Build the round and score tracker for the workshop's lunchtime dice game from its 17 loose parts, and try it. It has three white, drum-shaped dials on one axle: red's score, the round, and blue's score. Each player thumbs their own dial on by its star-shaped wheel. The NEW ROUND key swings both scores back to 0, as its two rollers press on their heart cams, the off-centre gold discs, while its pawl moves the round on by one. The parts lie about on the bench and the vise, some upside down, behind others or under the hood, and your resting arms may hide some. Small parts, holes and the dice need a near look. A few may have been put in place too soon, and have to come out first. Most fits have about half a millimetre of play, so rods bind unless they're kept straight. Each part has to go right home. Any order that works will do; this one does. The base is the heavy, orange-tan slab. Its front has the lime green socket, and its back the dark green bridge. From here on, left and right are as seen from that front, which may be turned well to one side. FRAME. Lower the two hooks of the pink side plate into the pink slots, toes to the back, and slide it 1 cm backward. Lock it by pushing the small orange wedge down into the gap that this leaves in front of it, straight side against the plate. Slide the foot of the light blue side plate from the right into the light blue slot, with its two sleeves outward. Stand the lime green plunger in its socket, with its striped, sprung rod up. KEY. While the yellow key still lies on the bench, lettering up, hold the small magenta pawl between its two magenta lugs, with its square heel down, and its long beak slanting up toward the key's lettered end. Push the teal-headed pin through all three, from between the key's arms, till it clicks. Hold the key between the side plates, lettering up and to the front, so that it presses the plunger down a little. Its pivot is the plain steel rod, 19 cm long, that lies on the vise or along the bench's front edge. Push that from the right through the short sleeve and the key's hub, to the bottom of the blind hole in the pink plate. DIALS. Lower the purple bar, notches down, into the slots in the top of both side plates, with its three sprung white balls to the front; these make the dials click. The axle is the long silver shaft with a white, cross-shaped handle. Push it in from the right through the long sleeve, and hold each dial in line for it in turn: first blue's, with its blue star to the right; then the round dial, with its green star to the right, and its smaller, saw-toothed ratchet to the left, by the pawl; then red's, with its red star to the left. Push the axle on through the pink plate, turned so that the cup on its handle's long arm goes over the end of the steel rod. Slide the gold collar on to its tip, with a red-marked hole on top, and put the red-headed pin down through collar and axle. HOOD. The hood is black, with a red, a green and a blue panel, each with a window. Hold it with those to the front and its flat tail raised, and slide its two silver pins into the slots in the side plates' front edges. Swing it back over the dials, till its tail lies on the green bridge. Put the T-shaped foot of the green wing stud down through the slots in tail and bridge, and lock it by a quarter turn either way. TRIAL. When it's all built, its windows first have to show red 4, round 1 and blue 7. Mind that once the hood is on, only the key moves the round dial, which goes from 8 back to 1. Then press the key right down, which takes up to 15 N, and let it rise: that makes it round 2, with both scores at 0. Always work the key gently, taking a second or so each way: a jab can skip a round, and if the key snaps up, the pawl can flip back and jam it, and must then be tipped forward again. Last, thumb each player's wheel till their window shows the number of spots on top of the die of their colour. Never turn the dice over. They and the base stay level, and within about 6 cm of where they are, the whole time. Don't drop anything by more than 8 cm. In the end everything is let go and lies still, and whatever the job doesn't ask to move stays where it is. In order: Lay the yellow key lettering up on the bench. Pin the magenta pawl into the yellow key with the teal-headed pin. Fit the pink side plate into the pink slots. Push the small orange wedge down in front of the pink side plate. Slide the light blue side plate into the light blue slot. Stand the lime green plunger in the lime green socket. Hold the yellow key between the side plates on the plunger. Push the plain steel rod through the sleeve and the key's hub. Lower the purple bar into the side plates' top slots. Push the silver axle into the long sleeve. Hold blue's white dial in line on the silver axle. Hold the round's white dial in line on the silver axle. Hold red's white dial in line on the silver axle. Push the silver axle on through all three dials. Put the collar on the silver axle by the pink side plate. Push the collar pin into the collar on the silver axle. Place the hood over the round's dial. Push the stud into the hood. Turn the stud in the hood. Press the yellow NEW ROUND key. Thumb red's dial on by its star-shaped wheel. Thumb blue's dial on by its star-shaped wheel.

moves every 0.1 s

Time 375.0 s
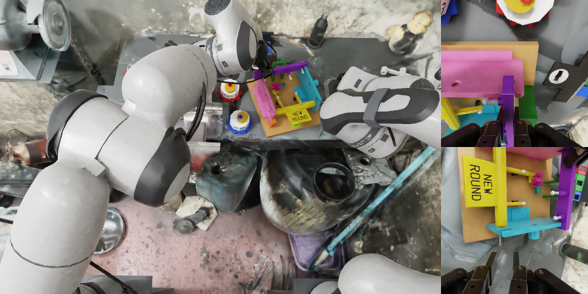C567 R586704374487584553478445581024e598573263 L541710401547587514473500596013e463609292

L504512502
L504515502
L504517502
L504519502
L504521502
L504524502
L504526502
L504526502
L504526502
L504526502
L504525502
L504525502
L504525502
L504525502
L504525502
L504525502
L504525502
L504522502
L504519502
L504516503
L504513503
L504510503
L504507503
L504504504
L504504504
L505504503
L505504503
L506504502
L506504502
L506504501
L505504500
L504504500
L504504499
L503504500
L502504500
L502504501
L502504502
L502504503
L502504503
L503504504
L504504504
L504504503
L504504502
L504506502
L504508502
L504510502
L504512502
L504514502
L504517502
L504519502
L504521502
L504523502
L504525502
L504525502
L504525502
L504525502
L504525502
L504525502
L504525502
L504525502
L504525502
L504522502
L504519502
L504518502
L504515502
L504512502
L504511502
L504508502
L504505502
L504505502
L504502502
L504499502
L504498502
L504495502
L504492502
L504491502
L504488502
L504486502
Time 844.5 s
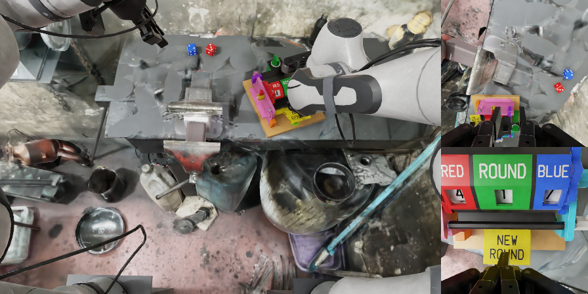C567 R562712364501600501594499534000e582575271 L464653382534593511466502594027e427567258

hold
hold
hold
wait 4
R500502499
R500504499
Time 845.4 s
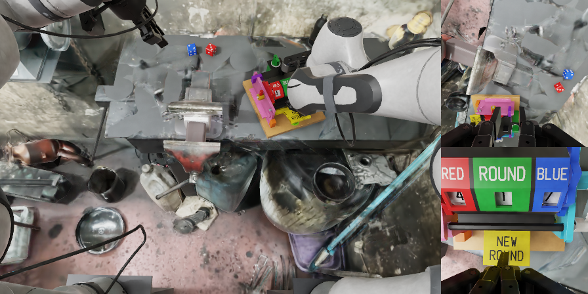C567 R562712365500600501594499534000e582575272 L464653382534593511466502594027e427567258

R500506500
R500507500
R501507501
R500507502
R500507502
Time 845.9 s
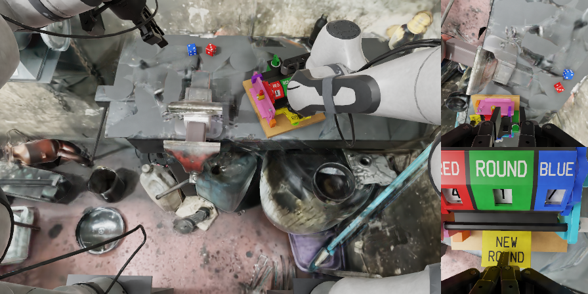C567 R562715364500600500594500535000e582576273 L464653382534593511466502594027e427567258

R500506502
R500506502
R500506502
R500506502
R500507501
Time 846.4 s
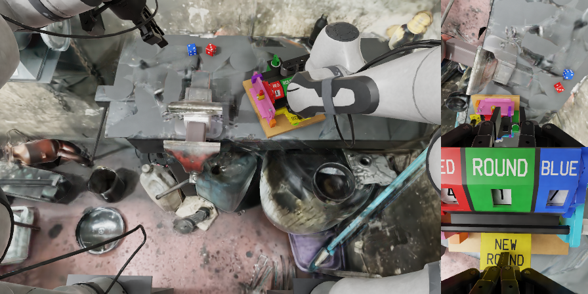C567 R562716364500600500594500535000e582577274 L464653382534593511466502594027e427567258

R499508501
R499508501
R499509501
R499509501
R499509501
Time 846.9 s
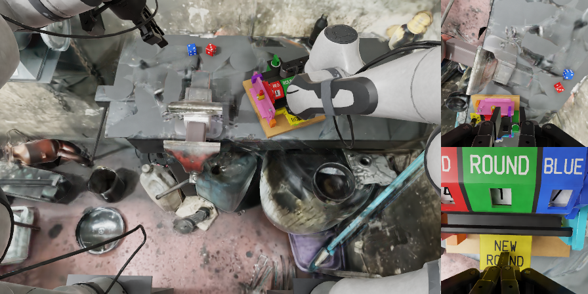C567 R562718364500600500593500536000e583577275 L464653382534593511466502594027e427567258

R499510501
R499510501
R499511501501503500500
R499513501501503500500
R498514500501503500500
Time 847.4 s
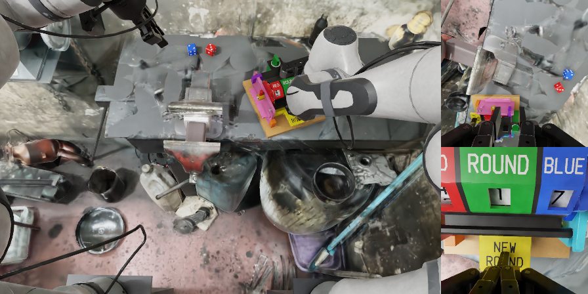C567 R562719365501600501593499536000e582578275 L464653382534593511466502594027e427567258

R498515500500503500500
R498517500500503501500
R498518500500503501500
R498520500500503501500
R498521499500503501500
R498523499500503501500
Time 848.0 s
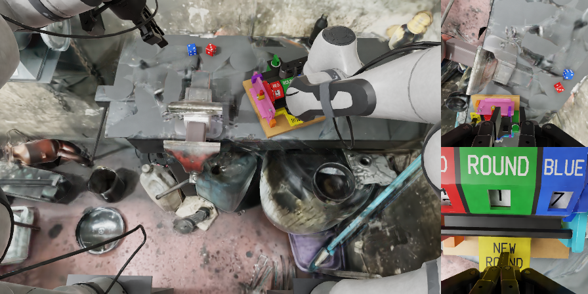C567 R563719365502600501593498536000e582578276 L464653382534593511466502594027e427567258

R498525499500503501500
R498526499500503501500
R498528498499503502500
R498530498499503502500
R498531498499503502500
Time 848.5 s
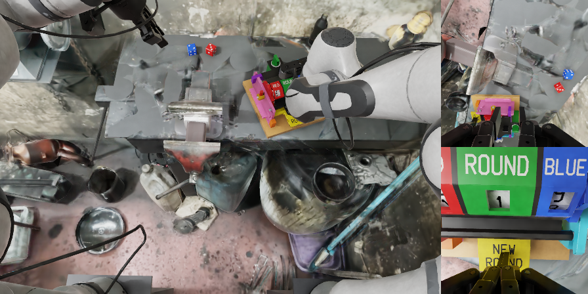C567 R563720365502600501593498536000e582578276 L464653382534593511466502594027e427567258

R498529498499503502500
R498528498499503501500
R500500500500500500500
hold
hold
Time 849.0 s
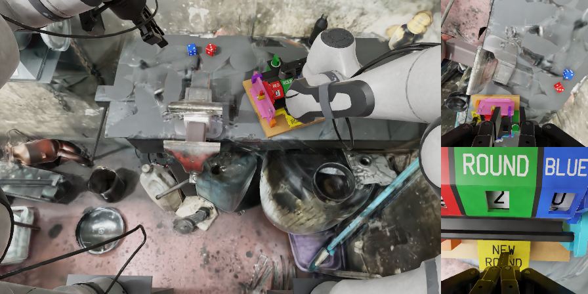C567 R563720365502600502593497536000e582579277 L464653382534593511466502594027e427567258

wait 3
R500503499
R500504499
R500505499
R500507499
R500508499
R500509499
R500511499
R500512499
R500512499
R500512499
R500512499
R500512499
R500512499
R500512499
R500512499
R500512499
R500510498
R500509498
R500507498
R499505498
R499504498
R499502498499502501500
R499500497
R499499497
R499497497499503501500
R499496497499503501500
R499494497499503501500
R499492496499503501500
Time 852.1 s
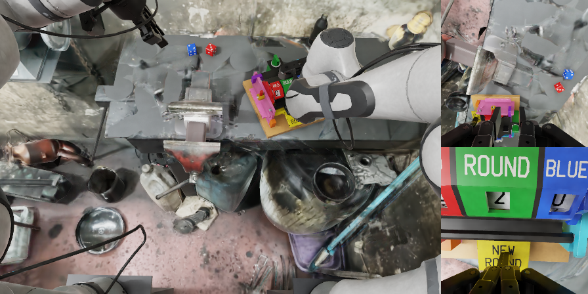C567 R563720366502600502593497537000e582579276 L464653382534593511466502594027e427567258

R499491496499503501500
R498490496499503501500
R498489495498503501500
R498488494498503501500
R498488494498503501500
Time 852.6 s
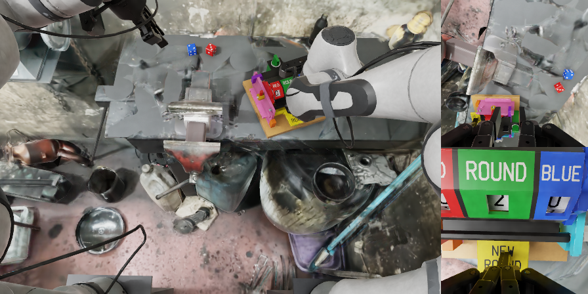C567 R563719366502600502593497536000e582578276 L464653382534593511466502594027e427567258

R499488493498503501500
R499488493498503501500
R499488492498503501500
R499484492498502501500
R499481492
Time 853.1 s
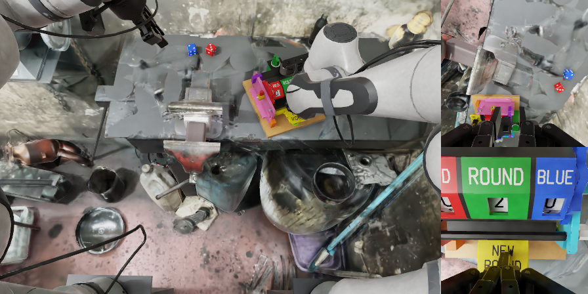C567 R562716367501600502594498534000e582577275 L464653382534593511466502594027e427567258

R499483491
R500486491
R500488491
R500489492
R500490492
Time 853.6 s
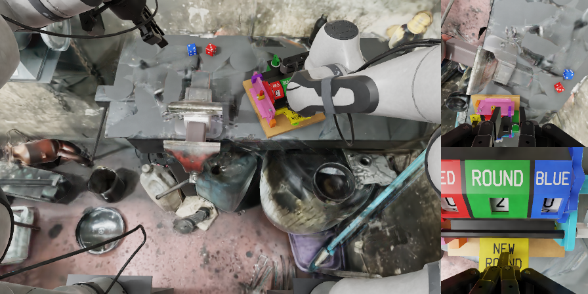C567 R562715366501600502594498534000e582577274 L464653382534593511466502594027e427567258

R500490492
R500490493
R500493494
R501496495
R501500496
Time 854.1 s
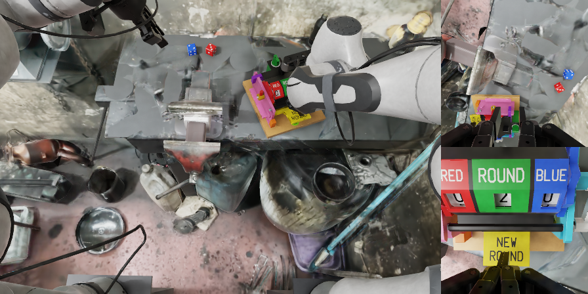C567 R562712365501600500594499534000e582575272 L464653382534593511466502594027e427567258

R501502498
R500502499
hold
R499501502
R499501503
R499501503
R499501503
R499501503
R499501503
R499501503
R499501503
R499501503
R499501503
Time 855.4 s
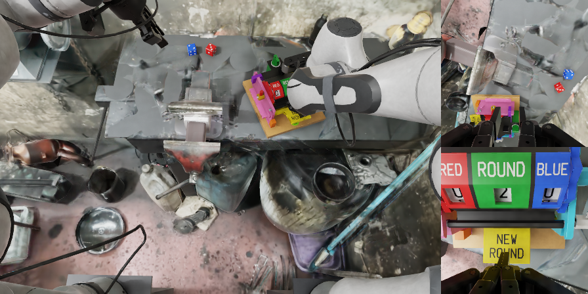C567 R562712364501600500594499534000e581575271 L464653382534593511466502594027e427567258

R499501502
R499501502
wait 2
R500497500500496498500
R499493499499492497500
R498487500499486494500
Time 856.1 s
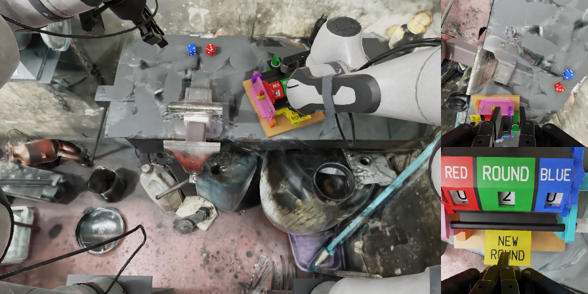C567 R561712365501600501593499537000e581575271 L464653382534593511466502594027e427567258

R498482500499482492500
R496478500498479490500
R495475500498478488500
R494473501498477487500
R492473502498476487500
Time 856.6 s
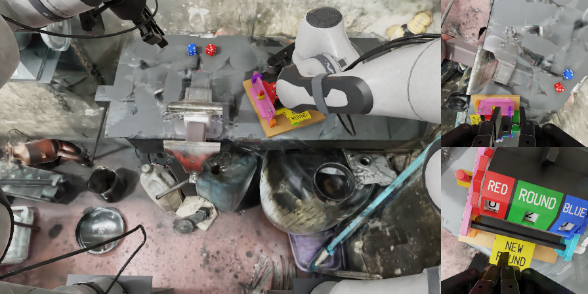C567 R557706367510599503579491560000e579574271 L464653382534593511466502594027e427567258

R491474504498476487500
R490475505498476487500
R489477507498476487500
R488478508498476487500
R487480509498477487500
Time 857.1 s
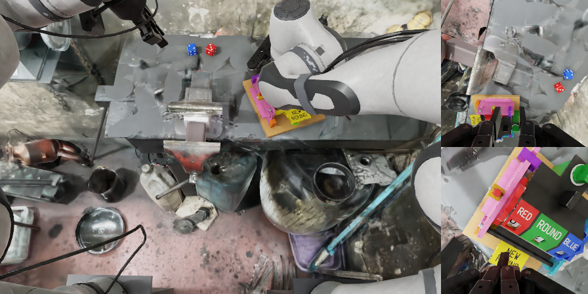C567 R550699370520598507555482581000e575574270 L464653382534593511466502594027e427567258

R486483511498477487500
R486486513498477487500
R485490514498477487500
R485493516498477487500
R485495517498477487500
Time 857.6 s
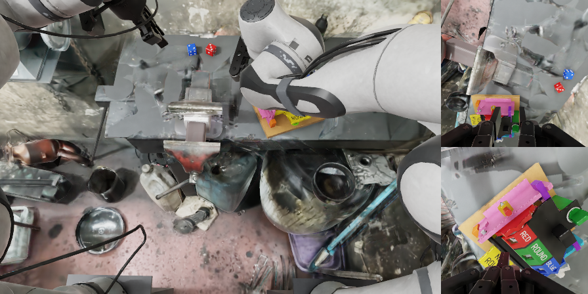C567 R542695375529594515526477594000e571575272 L464653382534593511466502594027e427567258

R487496517498477488500
R488497517499477488500
R491499516499478488500
R493500515499479488500
R495502514499481489500
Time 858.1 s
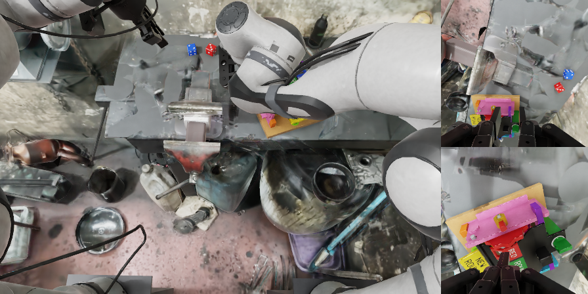C567 R536695380534591524495476597000e569578275 L464653382534593511466502594027e427567258

R497503514499482489500
R499504514499483490500
R500505513500483490500
R502503510500488493500
R502504510500489494500
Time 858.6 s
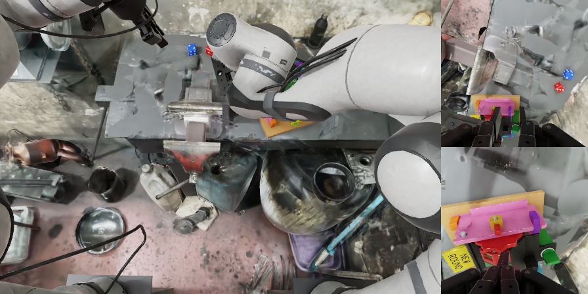C567 R535697383538588530473480594000e568579278 L464653382534593511466502594027e427567258

R502504510501489494500
R502503510501490495500
R503505509501490495500
R504506509501489495500
R504505508501491496500
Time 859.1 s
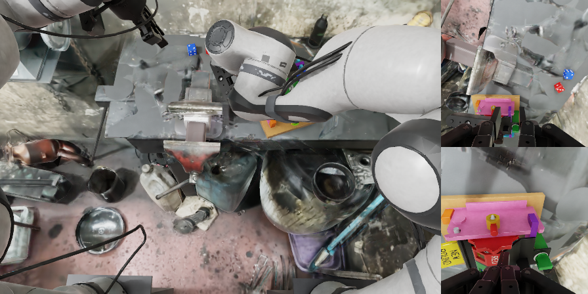C567 R535699385538586534461482590000e568580279 L464653382534593511466502594027e427567258

R504504505501494497500
R504502503501496498500
R503500502501497498500
R503499502
R503499502
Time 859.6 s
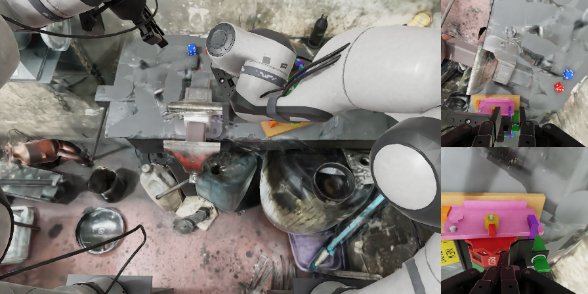C567 R536699386538585535458482589000e568581280 L464653382534593511466502594027e427567258

R503499501
R502499500
R502499499
R501499499
R501498499
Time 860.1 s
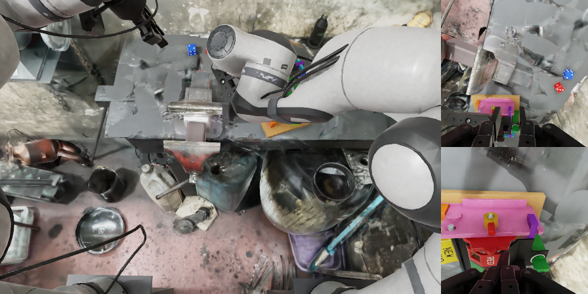C567 R536700386539585536456482588000e568581280 L464653382534593511466502594027e427567258

R501498499
R501498499
R501498499
R501498499
R500498499
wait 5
R500504500
R500507499
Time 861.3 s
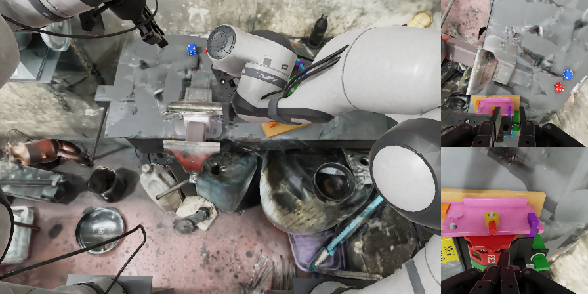C567 R536699386539585536456482588000e567581279 L464653382534593511466502594027e427567258

R500510500
R499512501
R499513502
R498514503501501501500
R498517502
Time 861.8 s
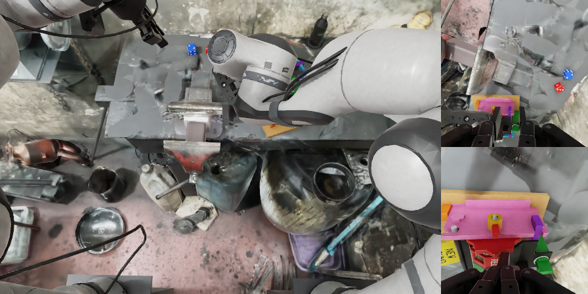C567 R537701385539585536456483588000e567581279 L464653382534593511466502594027e427567258

R498520502
R498517502
R497514503
R498510501
R500508498
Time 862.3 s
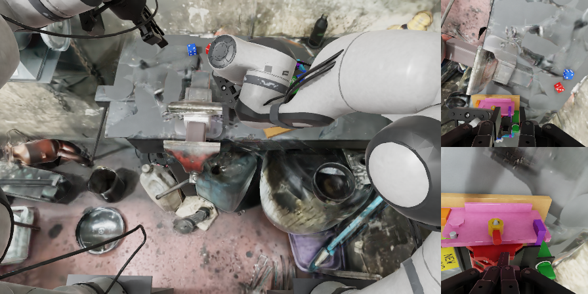C567 R537704385539585537456482588000e567581280 L464653382534593511466502594027e427567258

R501508495
R502507493
R504507489
R506506486
R507507484
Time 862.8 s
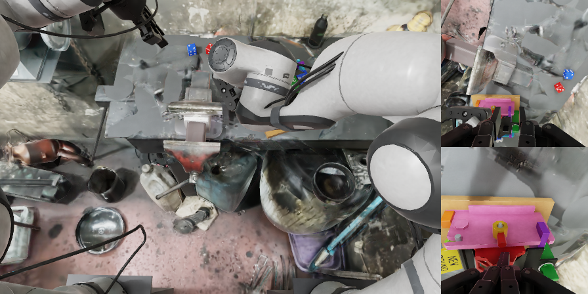C567 R537704382538585537456482588000e567581279 L464653382534593511466502594027e427567258

R508507484
R509508485
R509509486
R509509488
R509508490
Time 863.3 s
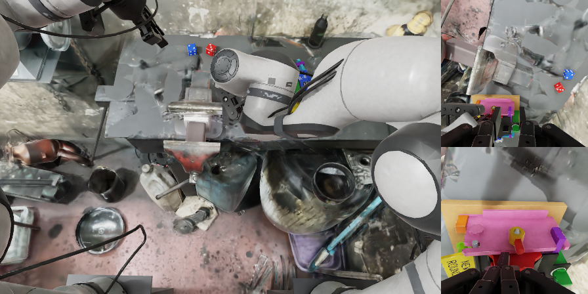C567 R538707377538585536456482588000e567579277 L464653382534593511466502594027e427567258

R508507492
R508506494
R507505495
R507505496
R508500494
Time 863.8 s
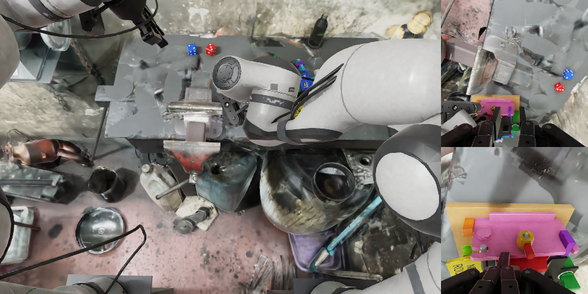C567 R539709374538585537456482588000e567578276 L464653382534593511466502594027e427567258

R509496490
R508489491
R507483493
R505478496
R502477496
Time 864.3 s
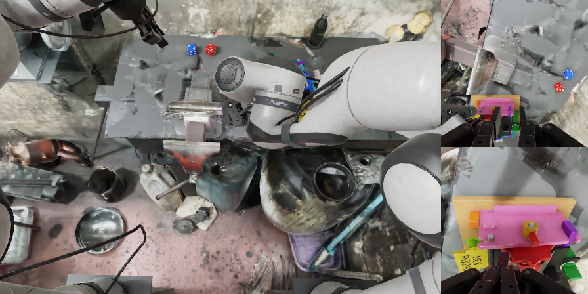C567 R541705373539584538456481588000e568576273 L464653382534593511466502594027e427567258

R501483496
R500490496
R500496496
R500500496
R500500497
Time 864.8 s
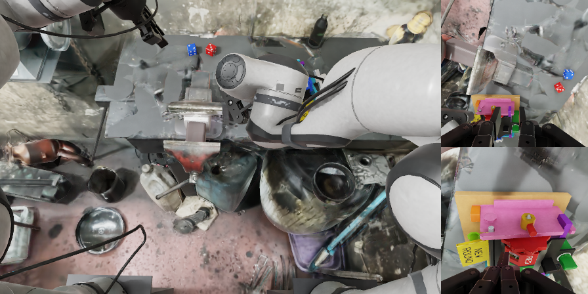C567 R541701372539584538457480588000e568574270 L464653382534593511466502594027e427567258

R500500498
hold
hold
R498499506
R496498511
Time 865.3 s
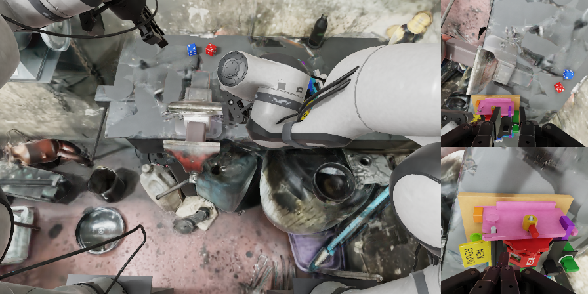C567 R541701372538585537457481588000e569574270 L464653382534593511466502594027e427567258

R493499517
R492500521
R491503524
R491506525
R490508526
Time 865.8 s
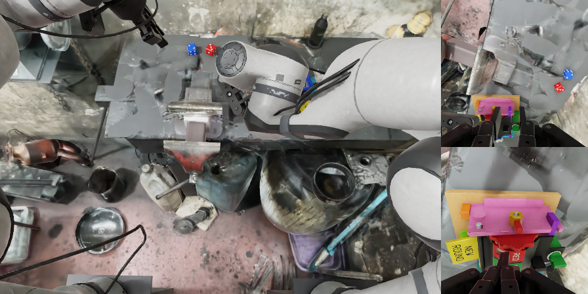C567 R539699378537585538456480588000e569576272 L464653382534593511466502594027e427567258

R489508526
R489507525
R489506524
R491509519
R494513513
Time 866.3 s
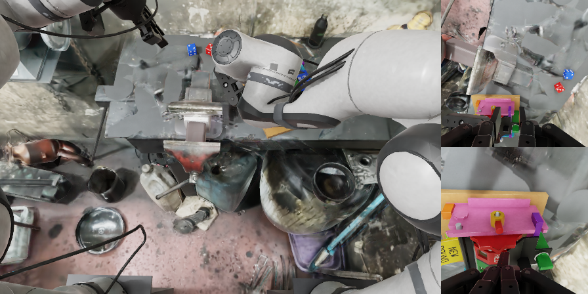C567 R537699384537585538456480588000e568579277 L464653382534593511466502594027e427567258

R496516509
R497518507
R498519506
R499520506
R500516507
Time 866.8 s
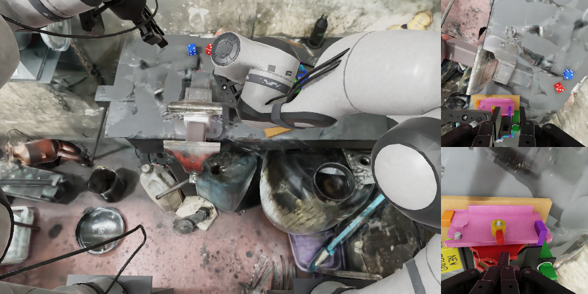C567 R536704383536586535456482588000e568581279 L464653382534593511466502594027e427567258

R500512508502502498500
R501508507502502498500
R502507504502502498500
R503507501502502498500
R504507498502502498500
R506507494502502498500
R507507490502502498500
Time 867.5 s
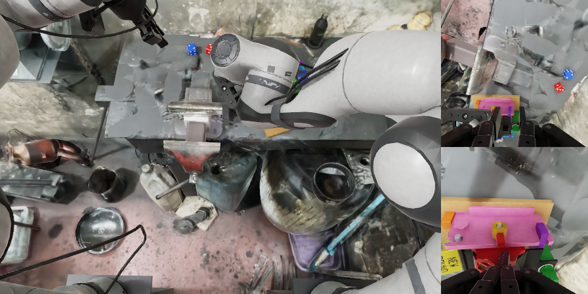C567 R536704383536586535456483588000e568581279 L464653382534593511466502594027e427567258

R508507487503502498500
R509508485503502498500
R508502488503501498500
R507495492503501499500
R505487497503501499500
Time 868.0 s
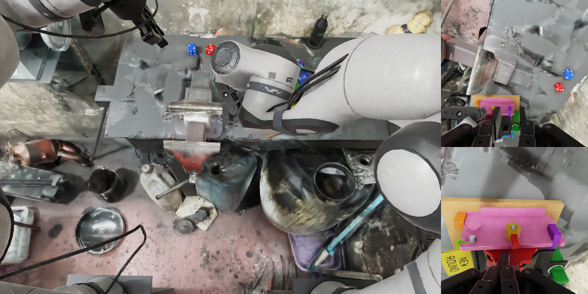C567 R538704379538586535456484588000e568579277 L464653382534593511466502594027e427567258

R504482500503501500500
R503473500503501500500
R503467498
R503474497
R503483496
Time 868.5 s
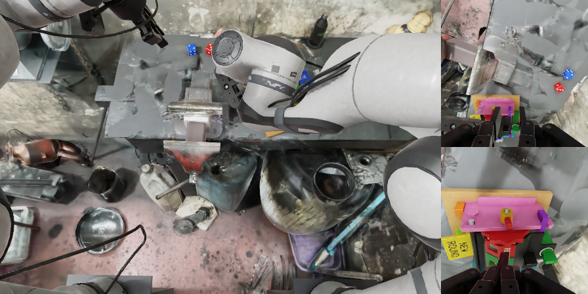C567 R538695380537585537457480588000e568575272 L464653382534593511466502594027e427567258

R504494495
R504500496
R503502497
R502501499
hold
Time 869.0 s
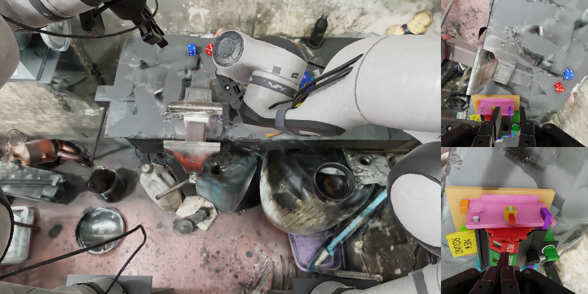C567 R539694378538585537456481588000e568574271 L464653382534593511466502594027e427567258

hold
R500499502
R499499502
R499499502
R499499502
R499499502
R499499502
R499499502
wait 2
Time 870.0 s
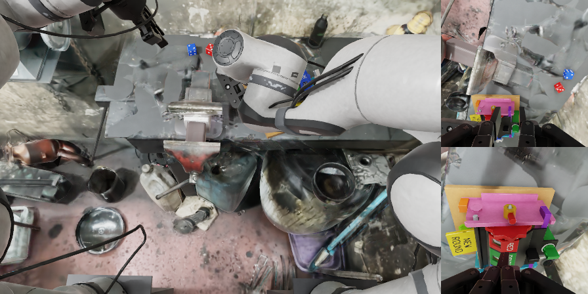C567 R539694378538585537457481588000e569574271 L464653382534593511466502594027e427567258

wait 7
R513501503497501507500
R526501506495500514500
R534500511493499521500
R538498514493498524500
R535497513493497525500
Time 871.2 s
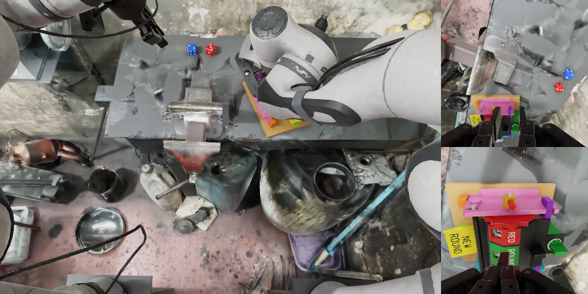C567 R548695382522593528464481591000e574574271 L464653382534593511466502594027e427567258

R527497511493497525500
R519498511494496525500
R514499513494496525500
R511501517495497524500
R510503521495497524500
